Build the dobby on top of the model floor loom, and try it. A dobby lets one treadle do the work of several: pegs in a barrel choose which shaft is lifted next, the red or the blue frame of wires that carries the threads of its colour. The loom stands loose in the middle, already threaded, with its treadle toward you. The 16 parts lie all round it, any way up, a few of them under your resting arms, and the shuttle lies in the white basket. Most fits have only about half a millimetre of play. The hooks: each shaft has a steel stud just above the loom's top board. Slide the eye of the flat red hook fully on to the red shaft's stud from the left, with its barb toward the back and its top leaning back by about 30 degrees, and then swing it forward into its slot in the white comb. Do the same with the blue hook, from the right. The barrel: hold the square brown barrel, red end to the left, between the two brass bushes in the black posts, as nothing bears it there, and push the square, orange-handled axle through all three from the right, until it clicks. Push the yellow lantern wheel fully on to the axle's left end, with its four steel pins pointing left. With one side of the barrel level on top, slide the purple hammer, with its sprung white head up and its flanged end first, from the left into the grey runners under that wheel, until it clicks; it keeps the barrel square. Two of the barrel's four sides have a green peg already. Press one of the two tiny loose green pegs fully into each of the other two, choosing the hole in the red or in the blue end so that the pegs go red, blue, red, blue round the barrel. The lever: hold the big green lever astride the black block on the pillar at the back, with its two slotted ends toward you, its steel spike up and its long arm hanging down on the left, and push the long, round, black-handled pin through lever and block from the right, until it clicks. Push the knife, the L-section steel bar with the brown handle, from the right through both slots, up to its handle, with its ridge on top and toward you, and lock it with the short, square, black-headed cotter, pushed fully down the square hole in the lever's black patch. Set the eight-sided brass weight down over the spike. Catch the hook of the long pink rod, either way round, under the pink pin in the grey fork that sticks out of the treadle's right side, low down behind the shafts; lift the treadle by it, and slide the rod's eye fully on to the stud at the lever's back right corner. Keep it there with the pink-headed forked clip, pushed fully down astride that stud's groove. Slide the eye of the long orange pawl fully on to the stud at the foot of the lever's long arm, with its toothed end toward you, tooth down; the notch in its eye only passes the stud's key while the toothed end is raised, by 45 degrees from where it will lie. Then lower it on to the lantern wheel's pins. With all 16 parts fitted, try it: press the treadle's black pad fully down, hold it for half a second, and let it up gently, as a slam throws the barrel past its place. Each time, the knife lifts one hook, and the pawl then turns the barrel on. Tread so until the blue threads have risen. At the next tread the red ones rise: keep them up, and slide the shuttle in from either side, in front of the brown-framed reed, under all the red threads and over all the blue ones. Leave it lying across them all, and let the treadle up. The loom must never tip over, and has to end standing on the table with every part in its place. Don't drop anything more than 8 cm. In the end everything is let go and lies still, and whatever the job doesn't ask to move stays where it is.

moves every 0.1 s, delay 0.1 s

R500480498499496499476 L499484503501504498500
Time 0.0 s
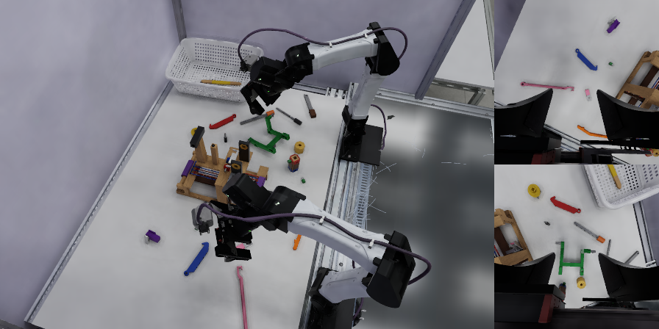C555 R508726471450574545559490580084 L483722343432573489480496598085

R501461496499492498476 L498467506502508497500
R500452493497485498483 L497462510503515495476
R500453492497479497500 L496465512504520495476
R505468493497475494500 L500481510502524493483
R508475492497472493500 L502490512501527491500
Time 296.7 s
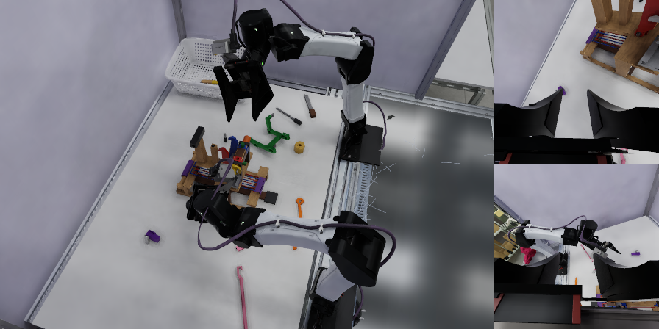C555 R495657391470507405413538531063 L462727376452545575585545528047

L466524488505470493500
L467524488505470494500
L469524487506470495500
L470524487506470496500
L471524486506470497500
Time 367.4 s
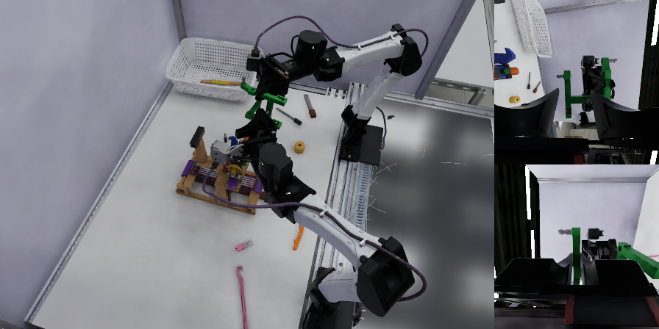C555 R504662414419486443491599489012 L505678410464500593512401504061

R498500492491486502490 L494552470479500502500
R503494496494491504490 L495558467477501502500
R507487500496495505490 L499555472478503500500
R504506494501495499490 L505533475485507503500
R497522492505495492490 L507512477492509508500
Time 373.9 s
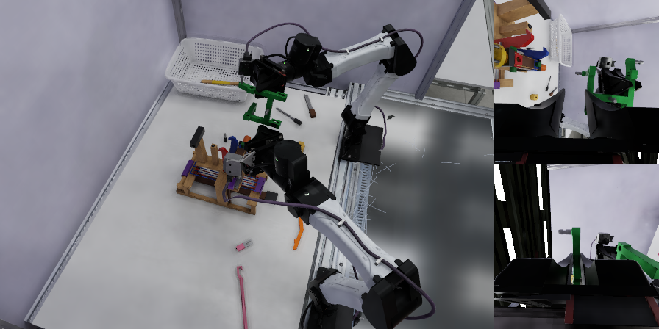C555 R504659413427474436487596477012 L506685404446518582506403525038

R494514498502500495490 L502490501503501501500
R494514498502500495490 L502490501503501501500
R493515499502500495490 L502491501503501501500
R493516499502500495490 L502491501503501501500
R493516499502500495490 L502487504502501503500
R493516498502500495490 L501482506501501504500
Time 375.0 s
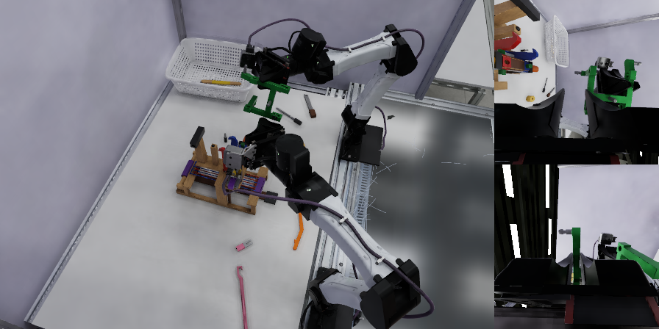C555 R506653415429468438480594474012 L506679405446515583509403524039

R487536492505499488490 L494499515
R488536491505499488490 L493500516
R489536490506498488490 L493500517
R490536489506497489490 L493500517501501503500
R491536488506496489490 L493500517501501503500
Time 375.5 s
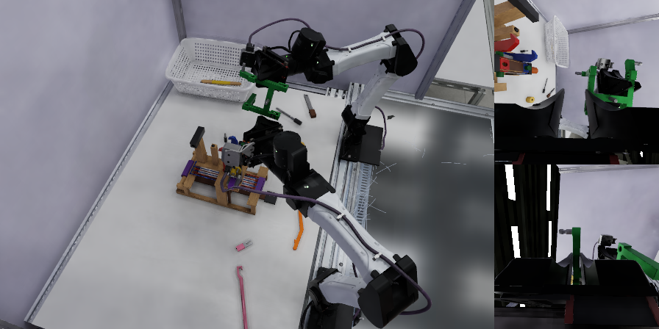C555 R505653416427468440480594474012 L505679407446516583509403525040

R492535486505496489490 L494499515501501503500
R494535485505495489490 L495499513501501503500
R495534484505495489490 L495498512501501503500
R495535484505494489490 L496498512501501503500
R495535484505494489490 L496498512501501503500
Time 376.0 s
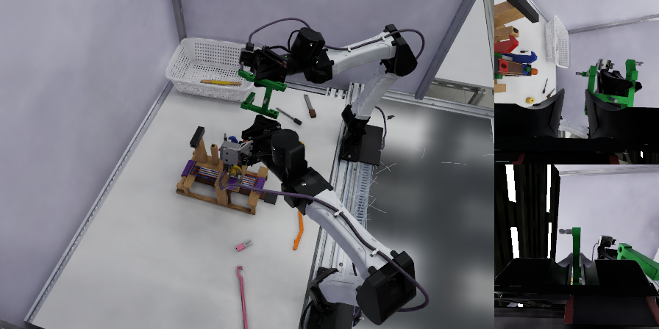C555 R504653417426468442479594474012 L504679408446516583509404525040

R495535483505494489490 L496498511501501503500
R495535483505494489490 L496498511501501503500
R495535483505494489490 L496499511501501503500
R495535483505494489490 L496499511501501503500
R495535483505494489490 L496499511501501503500
R495535483506494489490 L496498511501501503500
R495535483506494489490 L496498511501501503500
R495535483505494489490 L496498511501501503500
R496535483505494489490 L496498511501501503500
R496535483505494489490 L496498511501501503500
R496535483505494489490 L496498511501501503500
R496535483505494489490 L496499511501501503500
R496535483505494489490 L496498511501501503500
R495535483505494489490 L496498511501501503500
R496535483505494489490 L496498511501501503500
R496535483505494489490 L496498511501501503500
R495535483506494489490 L496498511501501503461
R495535483506494489490 L496498511501501503461
R496534484505494489490 L496502510500500503475
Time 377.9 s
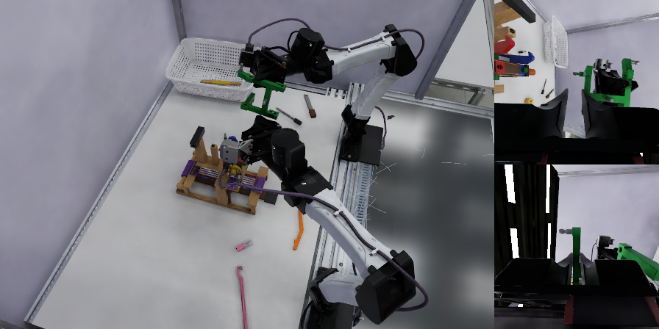C555 R503654417425469441481595475012 L505677409447514583510403523013

R498529486505495491490 L495510509
R498529486505495491490 L494510509
R498529486505495491490 L494510509
R498529486505495491490 L494510509
R498529486505495491490 L494511509
R498529486505495491490 L494510509
R498529486505495491490 L494510509
R498529486505495491490 L494510509
R498529486505495491490 L494510509
R498529486505495491490 L494510509
R498529486505495491490 L494510509
R498529486505495491490 L494510509498499501538
R498529486505495491490 L494510509498499501538
R498529486505495491490 L495509509499500501531
R496537483506493489490 L496504510
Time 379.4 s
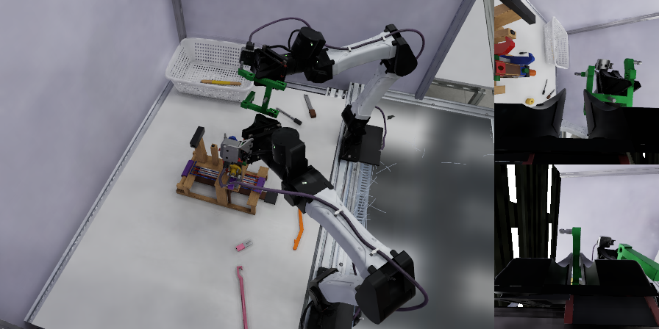C555 R504652417425467442479594474012 L504678408446515583511404525034

R495538483506493488490 L496504510
R495538482506493488490 L496504510
R495538483506493488490 L496504510
R495538483506493488490 L496504510
R495538482506493488490 L496504510
R495538482506493488490 L498503505
R495538483506493488490 L500502500
R495538483506493488490 L503502497
R495538483506493488490 L504502494
R495538483506493488490 L506502492
R495538483506493488490 L505502493
R493538485505494488490 L505501493
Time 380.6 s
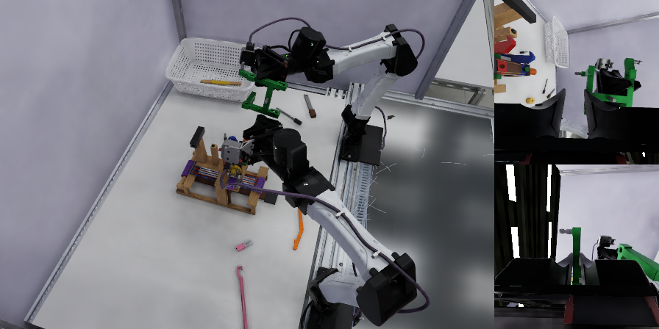C555 R504654416426470440482595475013 L506675407448511584513403521036

R499521490503497494490 L496525493493496497500
R498521493504498495490 L495525493493496498500
R498522493504498495490 L496525492493496498500
R497522494504498495490 L495525493494496498500
R496521496503499495490 L494525495494496498500
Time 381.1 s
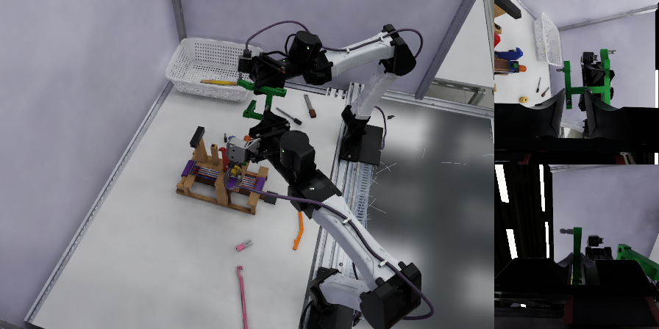C555 R504657414427473437486596475013 L509672405449508586514403518036

R495521496503500495490 L492525497494496498500
R495521497503500495490 L491524497494496498500
R495521497503500495490 L491524497494496498500
R495521497503500495490 L491525498494496498500
R495521497503500495490 L491524498494496498500
R495517497503500495490 L491520499494496498500
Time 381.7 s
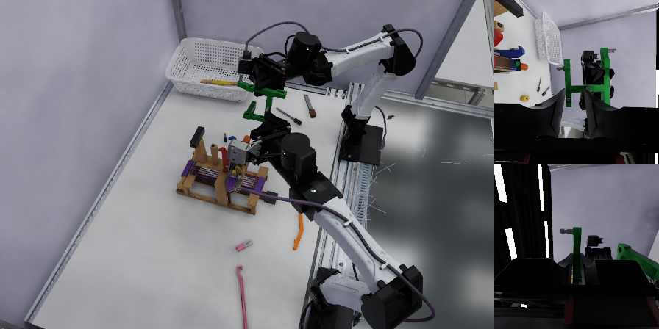C555 R503658413427475437487596476012 L510673405449509586514403519036

R497511498502500497490 L492514499496496499500
R499506499 L493508499497497500500
R500503499 L494506499498497500500
R501502499 L495504500498498500500
L496503500
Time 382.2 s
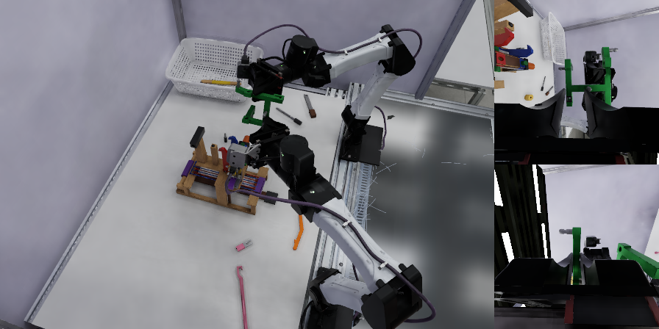C555 R502662413426478436491597477012 L509677404448513585512403522036

L496503500
L497502501
R502498499 L498501501
R502498499 L498501501
R502498498 L498501501
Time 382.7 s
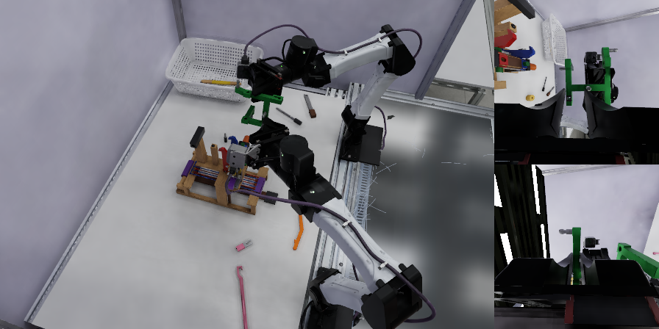C555 R502663413425479437491597478012 L509677404448513584512403523036

R503497498 L498501501
R506483500497499505490 L499511500496499497500
R509472503496500508490 L499515500495500496500
R509472503496500508490 L499515500495500496500
R508473503496500508490 L500515500495500496500
R508473503496500508490 L499515500495500497500
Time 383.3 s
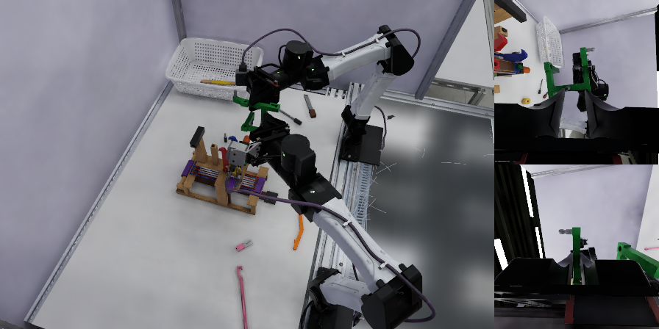C555 R500669412424486436498598482012 L508673404447508585515403518038

R508474503496500508490 L499515500495500497500
R506476503497500508490 L499514500495500498500
R504479503497501506490 L500512500496500498500
R501486503498501504490 L500508500497500499500
R499495503 L500505500
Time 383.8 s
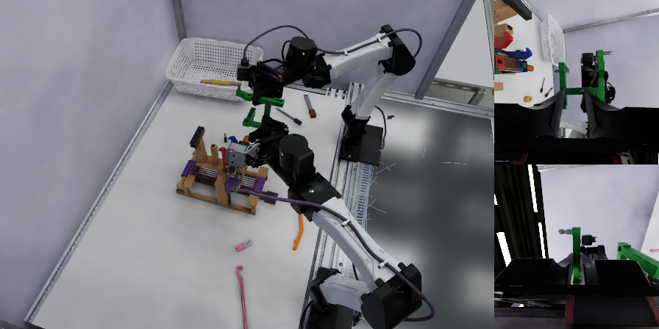C555 R503664412427480435492598480012 L508676405447511584513403521038

R498498502 L500505500
R499498502 L500505499
R510507499501502498490 L499503497498499499522
R522517497503503496490 L497502495498499499523
R524520496504503495490 L497500495498499499516
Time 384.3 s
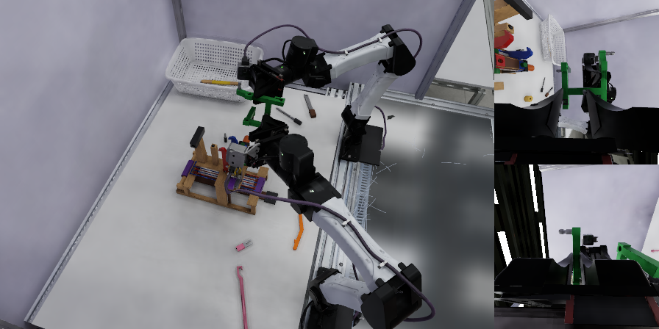C555 R504662412426479436491597479012 L508676405448512584512403522052

R528535495507503492490 L495496493
R524548495510504488490 L494494492499498500500
R511558496511506485490 L497489494
R498558497511506485490 L498485493502499501500
R488550499510505487490 L498484492502499501500
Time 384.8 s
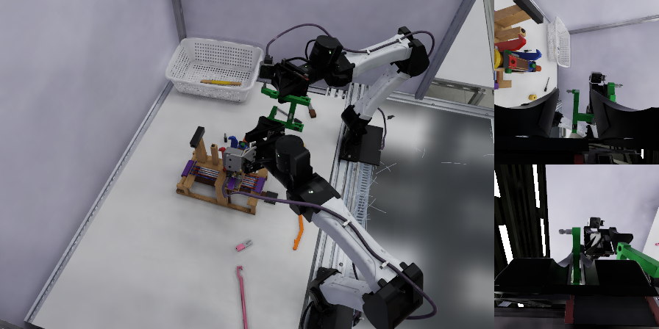C555 R519661411427478435488597480012 L506678402446517582508404526060

R484547499509505488490 L495481486501498500500
R486544499508504489490 L494479481501497499500
R487542498508503489490 L493479472500495496500
R488542498508503490490 L493483465500493493500
R490537497507502490490 L496501466499489489500
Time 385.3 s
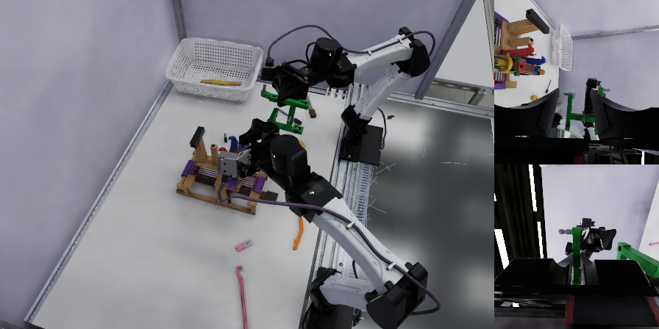C555 R518665411424482437491598483012 L502675396442522578503404529060

R492526498505501493490 L499517471498487486500
R496513498503500496490 L503519483499490488500
R499503499 L500531493498490490500
R501497500 L499541501498490491500
R502496500 L499549505498490492500
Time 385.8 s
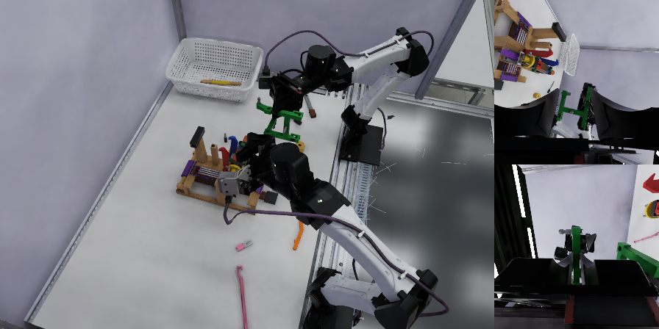C555 R515674410422493438500599489012 L500680388436532570487406532060

R502496500 L500531505500492495500
R502496500 L499523506503492499500
R502496500 L499520508504491501500
R501496500 L502532511503491501500
R501496500 L501522508503493501500
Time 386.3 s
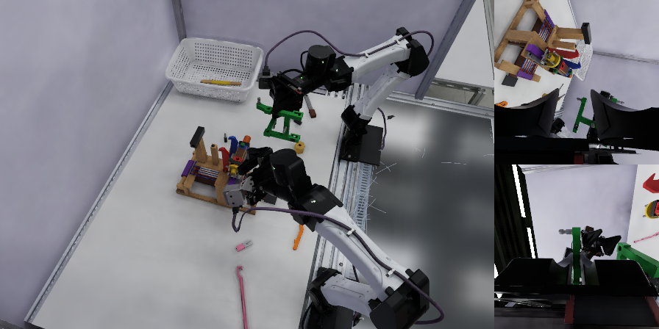C555 R515674410422493438500599489012 L502698390435543562476410537060

R501496500 L501519507505492502500
R501496500 L501519507505491503500
R501496500 L506531509504492503500
R501496501 L505523507504493502500
R501496501 L509496504509499504478
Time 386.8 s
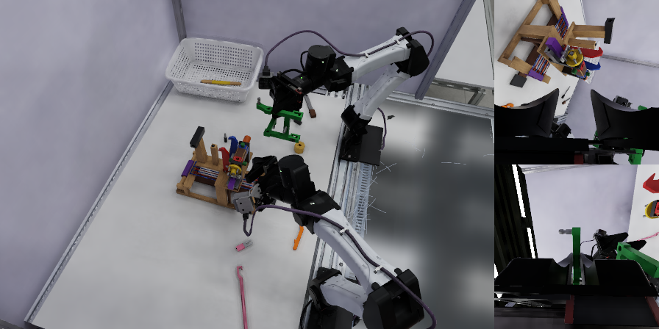C555 R515674410422493438500599489012 L505712393432546558473412539060

R501496501 L516471503514506507478
R501496500 L518467502515508507484
R501497500 L527464501516513508500
R501497500 L532466502514516508500
R500498500 L529476503511515507500
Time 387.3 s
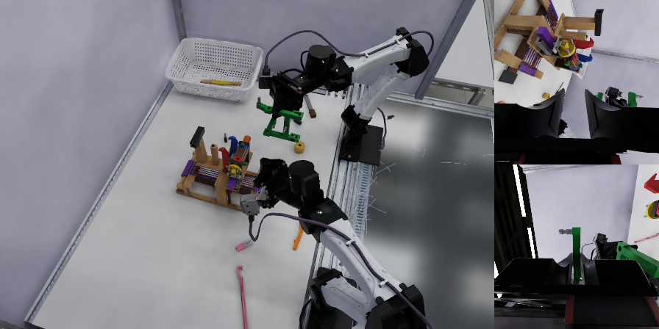C555 R515674410422492438499599489012 L510705392433535566479407529039

L533473503512517509500
L532473504512517510500
L529477504510516509500
L524475510511515509500
L519478515510514509500
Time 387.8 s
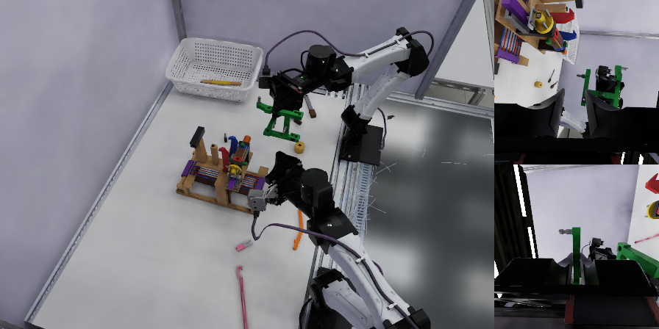C555 R515674410422492438499599489012 L519696392443522579490402520039

L515483516509512508500
L510489517507509507500
L506493516505507505500
L503495514505505504500
L502495512504504504500
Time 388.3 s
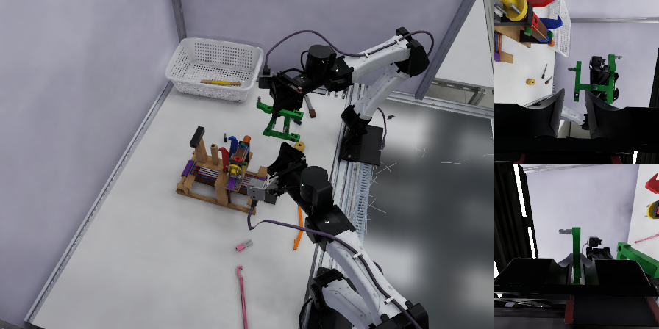C555 R515674410422492438499599489012 L521693397450515585497401515039

L502493511505503504500
L502493509504503504500
L501493509504503503500
L501493509504502503500
L501492509505502503500
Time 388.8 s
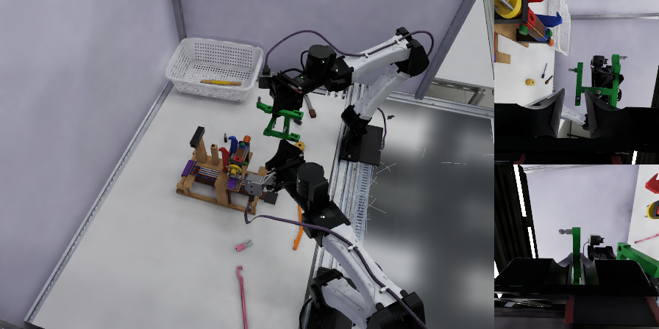C555 R515674410422492438499599489012 L521694400452515586497401516039

L501490506505502504500
L502488504505502504500
L503488502505502504500
L502489502505501503500
L502489502505501503500
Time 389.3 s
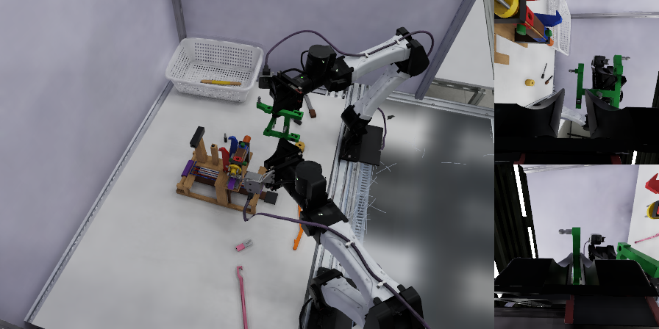C555 R515674410422492438499599489012 L520694401452515586497401515039

L502490502504501503500
L502491501504501503500
L502495501502501502500
L502498501
L502501500
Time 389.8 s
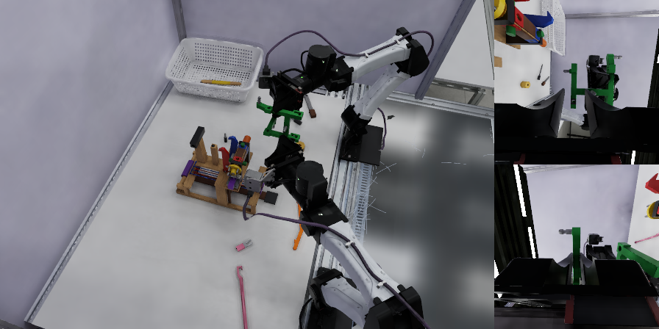C555 R515674410422492438499599489012 L520691402452510587500401511039

L501502500
L501503500
L501503500
L501503500
L500503500
L500503500
L501503500
L500503500
L500503500
L500502500
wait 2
L498503504
L496505508
L494505512
L494501513
L495495510503500501500
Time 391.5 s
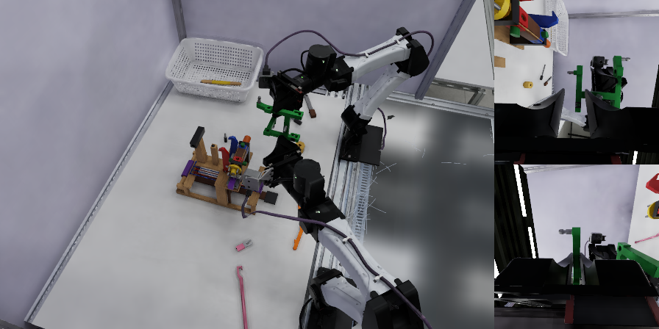C555 R515674410422492438499599489012 L519695404452513587499401515039

L495489508505500502500
L495486508505500502500
L496486507505500502500
L496487508505501502500
R503500498 L496487509505501502500
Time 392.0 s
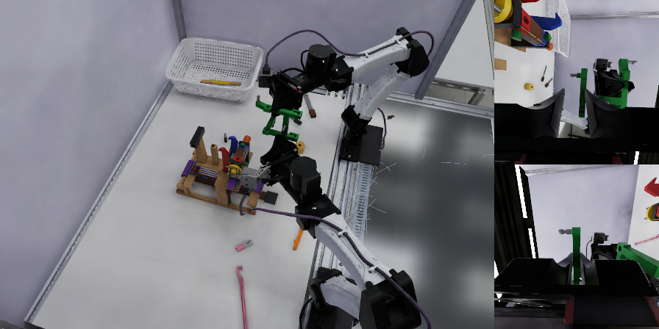C555 R514674411421492439498599488012 L518696406452514586499401515038

R503500497 L496487509504501502500
R504500497 L498487510504502502500
R505500496500497500490 L499487508504502501500
R505500495500496500490 L500487507503502501500
R506500494499496500490 L501487506503502501500
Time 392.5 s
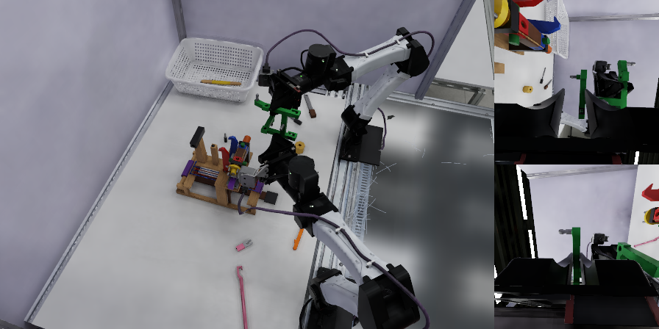C555 R514674412420492441498599489012 L516696407451512586499401514038

R506500494499496500490 L501487506503502501500
R506500494499496500490 L501487506503502501500
R506500494499496500490 L501488506503502501500
R506500494499496500490 L501487506503502501500
R506500494499496500490 L501487506503502501500
R506500494499495500490 L501487506503502501500
R506500494499495500490 L501487506503502501500
R507500494499495500490 L501487506503502501500
R507500493499495500490 L501487506503502501500
R507500493499495500490 L501487505503502501500
R507500493499495500490 L502487505503502501500
R507500493499495500490 L502487505503502501500
R507500493499495500490 L501487505503502501500
R507500493499495500490 L501487505503502501500
R506500494499496500490 L502488505503502501500
R506500494500496500490 L502488505503503501500
R506500494500496500490 L502488505503503501500
R506501494500496500490 L503488505503503501500
R506501494499496500490 L503488505503503501462
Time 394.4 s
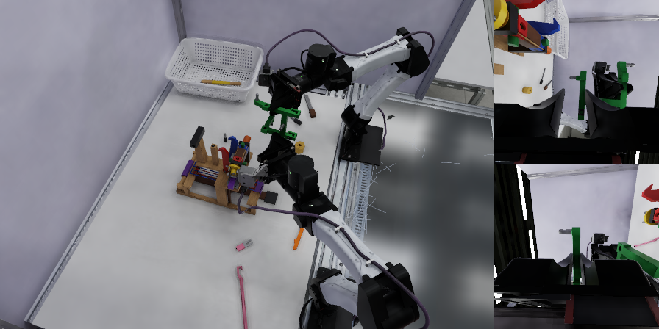C555 R514673412420491441498599489012 L516696408450512586499401514038

R506501493500495499490 L503489504503502501462
R506501493499495500490 L503495503501502500477
R505500495499497500490 L502508501497501498500
R504500495499497500490 L502509501497501498500
R504500495499497500490 L502508501497501498500
R504500495499497500490 L502508501497501498500
R504500495499497500490 L502508501497501498500
R504500495499497500490 L502508501497501499500
R504500495499497500490 L502508501497501499500
R504500495499497500490 L502508501497501499500
R504500495499497500490 L502508501497501498500
R504500495499497500490 L502508501497501499500
R504500495499497500490 L502508501497501498500
R504500495499497500490 L502508501497501499538
R504500496499497500490 L502508501497501499538
